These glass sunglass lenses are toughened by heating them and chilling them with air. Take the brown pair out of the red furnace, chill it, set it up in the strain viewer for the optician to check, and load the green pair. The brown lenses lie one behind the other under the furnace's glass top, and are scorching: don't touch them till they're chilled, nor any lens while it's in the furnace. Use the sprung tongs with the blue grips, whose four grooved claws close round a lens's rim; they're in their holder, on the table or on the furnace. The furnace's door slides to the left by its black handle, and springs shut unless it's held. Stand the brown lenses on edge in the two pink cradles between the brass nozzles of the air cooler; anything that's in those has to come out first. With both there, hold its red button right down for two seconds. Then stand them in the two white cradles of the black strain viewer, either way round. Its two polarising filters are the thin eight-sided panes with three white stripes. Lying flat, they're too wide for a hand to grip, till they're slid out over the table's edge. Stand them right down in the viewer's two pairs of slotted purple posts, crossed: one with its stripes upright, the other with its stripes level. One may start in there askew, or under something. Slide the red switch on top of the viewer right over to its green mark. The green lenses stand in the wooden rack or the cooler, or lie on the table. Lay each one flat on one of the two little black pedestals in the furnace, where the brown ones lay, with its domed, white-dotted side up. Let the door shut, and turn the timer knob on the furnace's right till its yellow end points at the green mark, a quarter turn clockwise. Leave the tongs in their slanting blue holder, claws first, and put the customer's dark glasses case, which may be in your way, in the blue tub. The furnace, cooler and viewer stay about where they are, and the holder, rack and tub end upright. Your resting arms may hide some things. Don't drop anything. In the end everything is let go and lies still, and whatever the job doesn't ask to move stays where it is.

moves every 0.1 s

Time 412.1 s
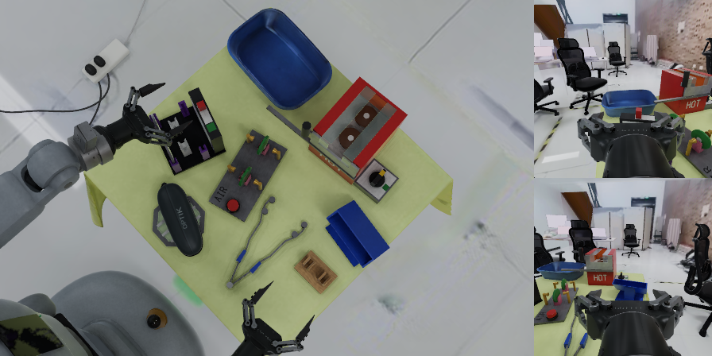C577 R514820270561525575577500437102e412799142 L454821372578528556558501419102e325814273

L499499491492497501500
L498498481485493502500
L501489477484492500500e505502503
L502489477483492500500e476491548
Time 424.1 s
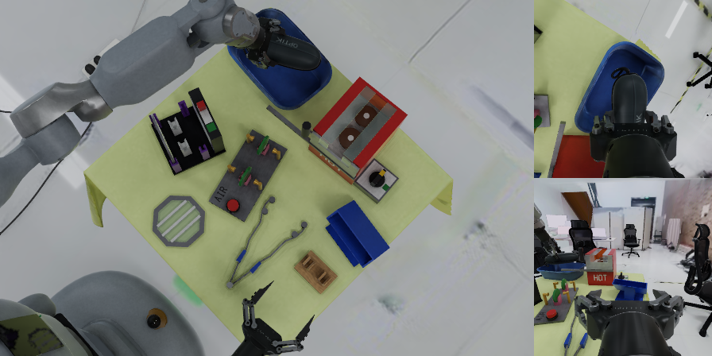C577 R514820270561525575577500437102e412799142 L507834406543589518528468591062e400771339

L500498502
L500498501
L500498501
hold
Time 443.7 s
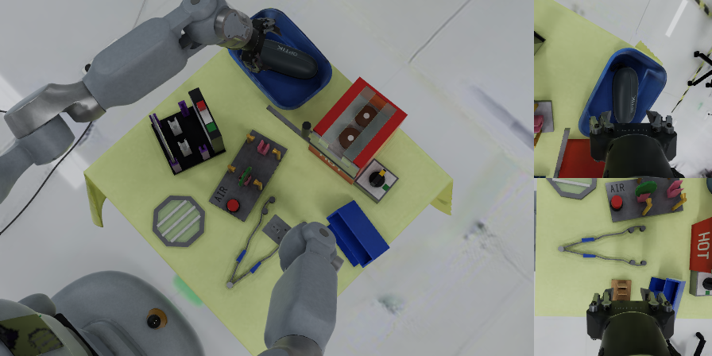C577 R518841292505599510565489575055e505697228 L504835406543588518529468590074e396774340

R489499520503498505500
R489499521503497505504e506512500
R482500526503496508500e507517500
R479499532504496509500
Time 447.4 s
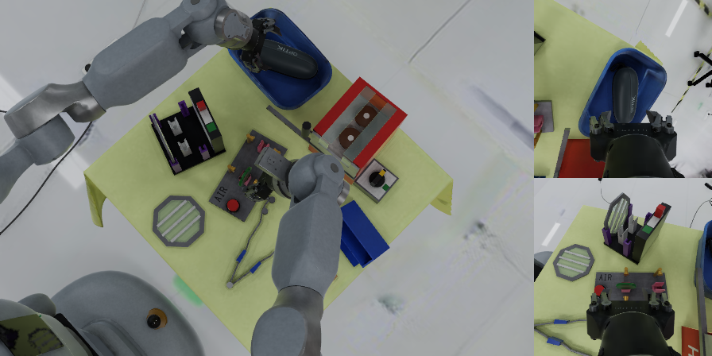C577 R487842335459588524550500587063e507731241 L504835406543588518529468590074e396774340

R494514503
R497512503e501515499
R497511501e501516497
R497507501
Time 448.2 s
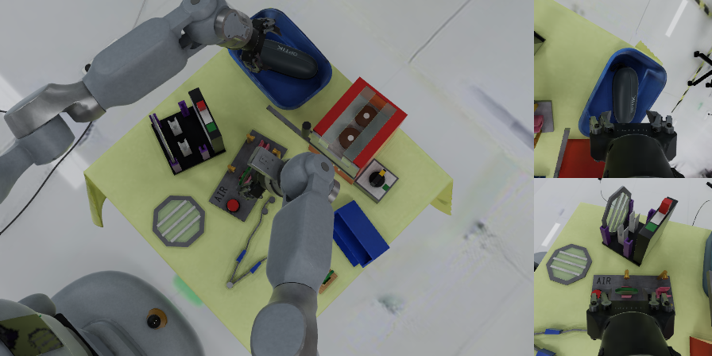C577 R484849337459588524550500587063e506737242 L504835406543588518529468590074e396774340

R499508501e501512497
R501505500500501499477e502510496
R501502499500502500477
R503501498499501500483
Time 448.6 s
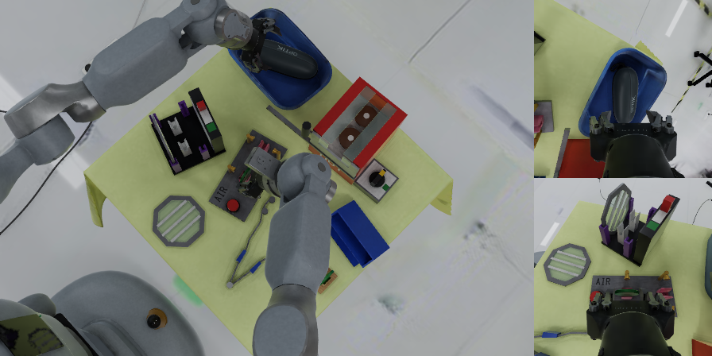C577 R483850337459588524550500587049e506740241 L504835406543588518529468590074e396774340

R503501499499501500491
R503501500500501500491
R502501499500500500491
R502501499
R502501499
R502501499
R502501499
R502501499
R502501499
R502501499
R502501499
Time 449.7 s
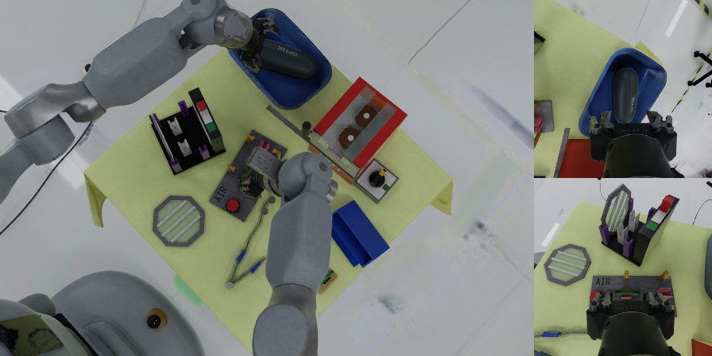C577 R484850337459588524550500587049e506739241 L504835406543588518529468590074e396774340

R502501499
R502501499
R502501499
R501488499
R501475499
R508464492500502499490
R514461484500504500490
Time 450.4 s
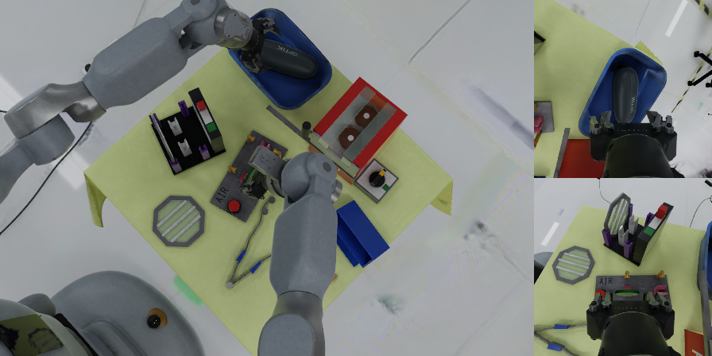C577 R487841334460589524552500586049e509734237 L504835406543588518529468590074e396774340

R516472476501504501490e518488463
R516483473501503501490e516496463
R513490473500504502490
R514495474500504501490
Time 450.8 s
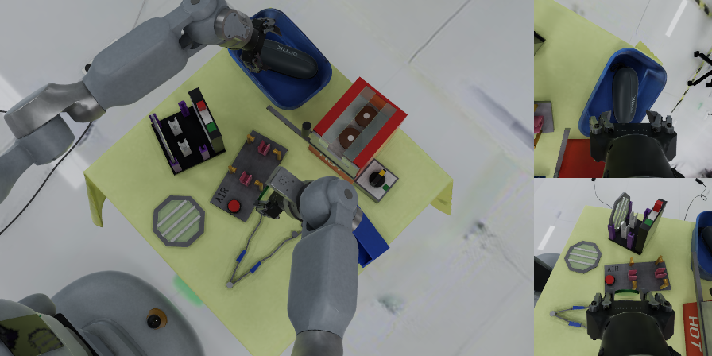C577 R495835323461588527557500582049e515730223 L504835406543588518529468590074e396774340

R516498474500504500490
R518502471500504500490
R518502472500504501490
R518502472500504501490e506505468
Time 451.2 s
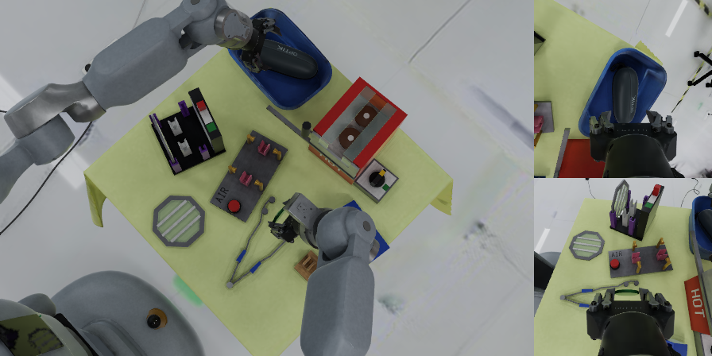C577 R504836311463589529561500579049e518729211 L504835406543588518529468590074e396774340

R517502473501503500490e505506468
R516502473501504501490
R516501474501504501490
R516501476501503501490
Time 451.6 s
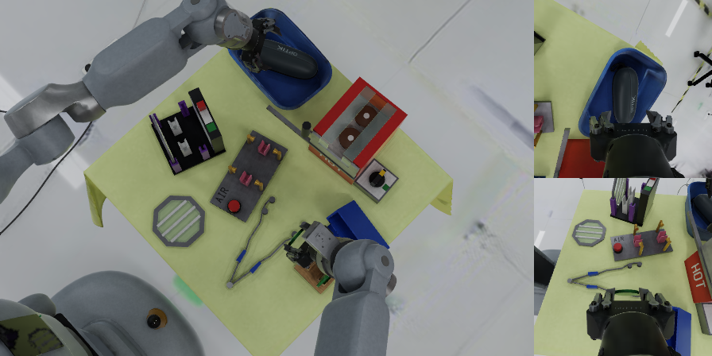C577 R512837300465588531566500575049e519731199 L504835406543588518529468590074e396774340

R509500485
R506499489500502501490
R505499489
R507500488500502500490
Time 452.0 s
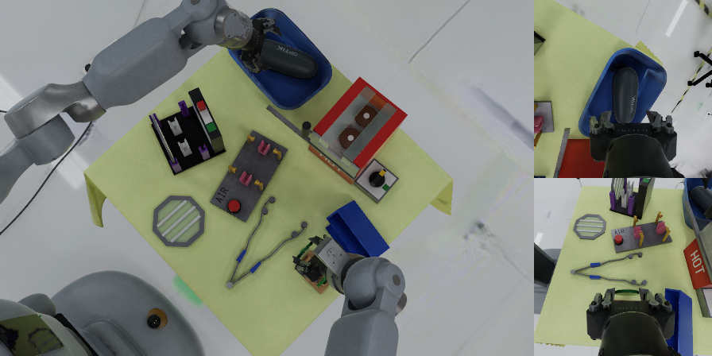C577 R516838293466588532568500573049e520731194 L504835406543588518529468590074e396774340

R505499491e500504488
R503498494e500505490
R501499496501501501490
R501499497
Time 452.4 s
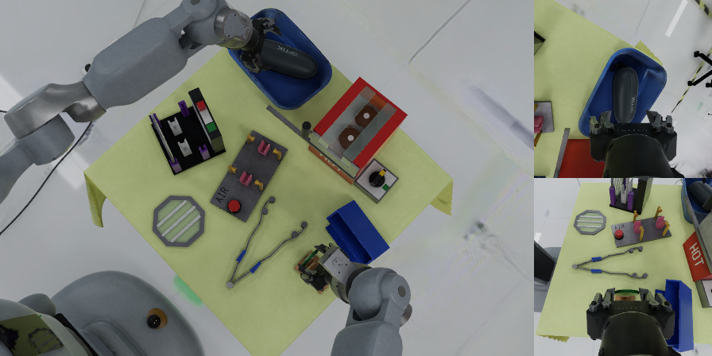C577 R519838290466589532569500572049e519732190 L504835406543588518529468590074e396774340

R501499497
R501499497501501501490
R502499496
hold
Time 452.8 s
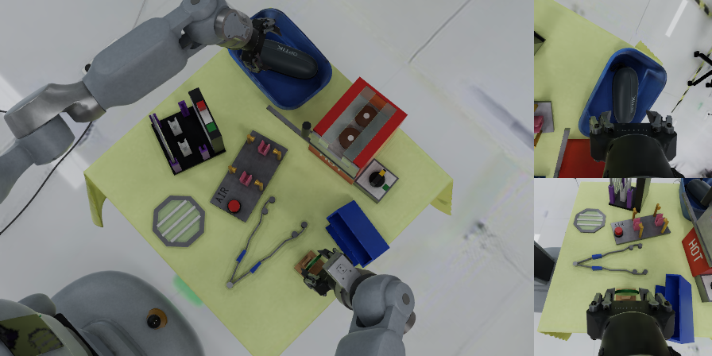C577 R521839288467588533570500571049e519732188 L504835406543588518529468590074e396774340

R497498502
R496498503
R496498503
R496498502
R496498503
R498499502
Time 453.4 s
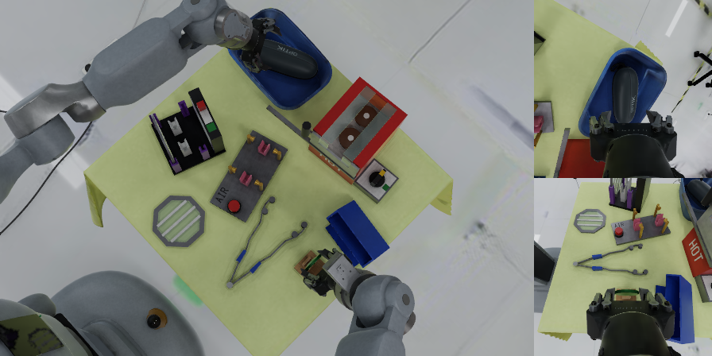C577 R520838288466588533570500571049e519732188 L504835406543588518529468590074e396774340

R498499502
R498499502
R497499502
R497498502
R498499502
R498499502
R498499502
R497499502
R497498502
R498499502
R498499502
R498499502
R498499502
R498499502
R498499502
R499499502
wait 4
R499502500
R499506501
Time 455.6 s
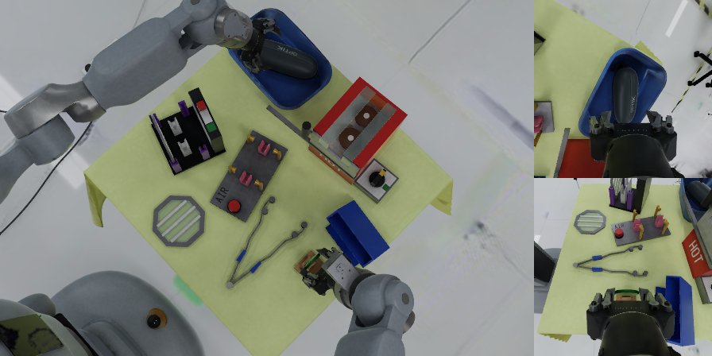C577 R520839289466588533570500572049e519732188 L504835406543588518529468590074e396774340

R499508501
R499508500
R500507500
R500508499
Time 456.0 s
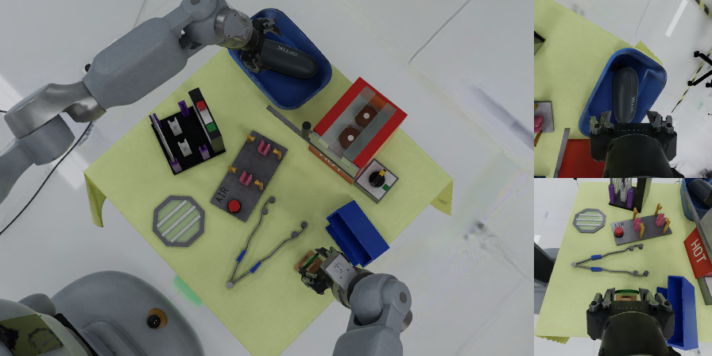C577 R519841289466588534570500572049e519734189 L504835406543588518529468590074e396774340

R501509499
R501509499
R501509499
R500508499
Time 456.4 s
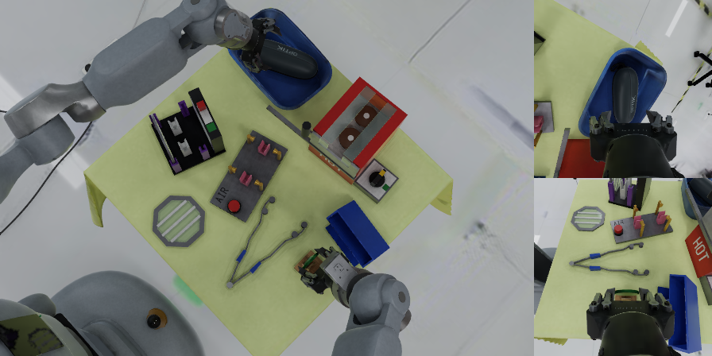C577 R519844289466588534570500572049e519735190 L504835406543588518529468590074e396774340

R500509498
R501509498
R501509498
R501509499
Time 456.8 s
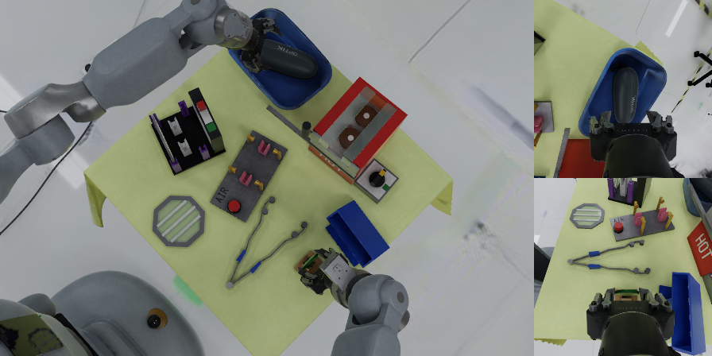C577 R519847289466588534570500572049e519736191 L504835406543588518529468590074e396774340

R500508499
R501505498499500500514
R501503498500500500506
hold
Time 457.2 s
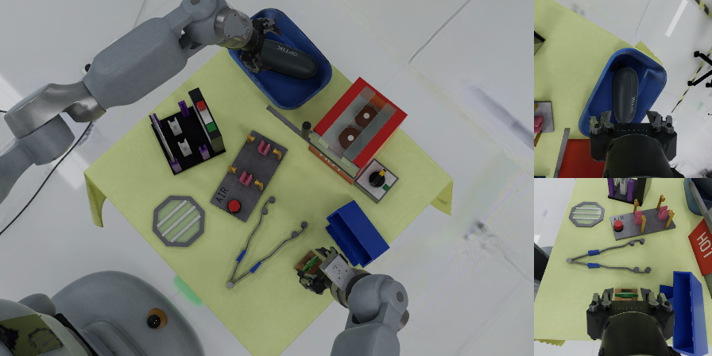C577 R519848289466588534570500572056e519737191 L504835406543588518529468590074e396774340

R500501499
R501501498
R501501498
R501501498
R501501498
R501501498
hold
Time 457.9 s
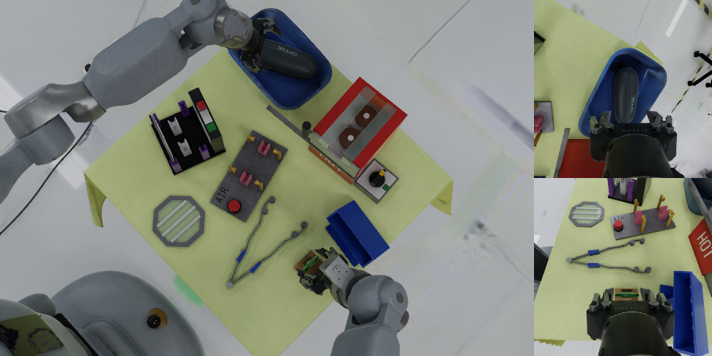C577 R519849289466588534570500572055e519737191 L504835406543588518529468590074e395774340

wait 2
R505487495 L501493487505507500500
R510474490500501499500 L503487474511513500500
R511478494 L505489479508510499500
R500489501504508500500 L506488478508510499500
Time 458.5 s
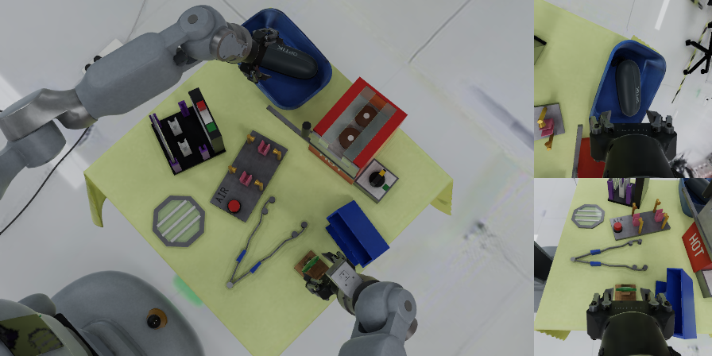C577 R522842287468587536572498569055e519734185 L505832399546586521540459582074e389779340

R492495505508514501500 L503486476511513499500
R488496504510517502500 L505486470513516500496
R486496505510517502500 L505485472514516500500
R485497506510516501504 L504487476513516499495
